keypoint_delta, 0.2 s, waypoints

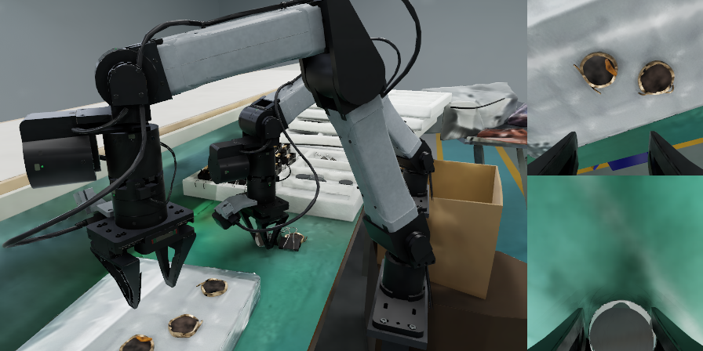R -4 393 760, 1 100 1, -56 0 83, 45. L -137 280 421, 1 100 0, 65 -1 76, 51. Camera 411, 0 32 95, 100 1 0

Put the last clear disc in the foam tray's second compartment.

R500499499493500507503500493 L500500500497500496503500503
